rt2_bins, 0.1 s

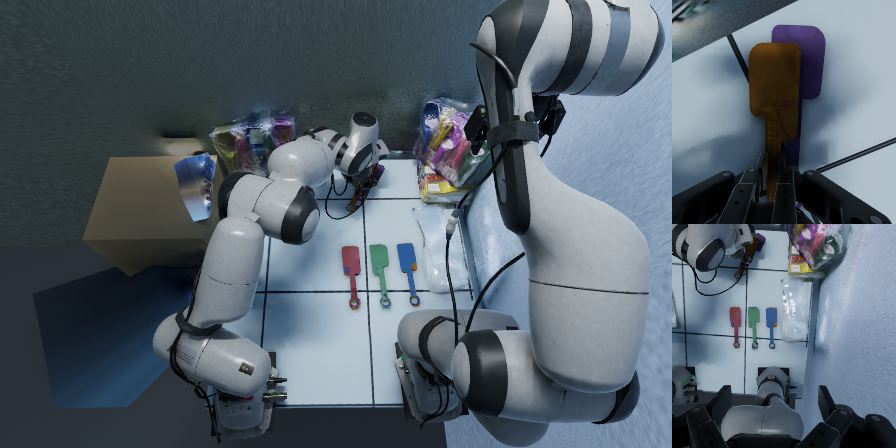R 271 -321 614, 0 0 -100, 0 -100 0, 90. L 603 -120 15, 1 0 -100, -46 -89 0, 16. Camera -171 4 1183, 48 -2 -88, -7 -100 -1

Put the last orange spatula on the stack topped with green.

0 128 128 128 128 128 128 0 128 128 138 128 128 127 255
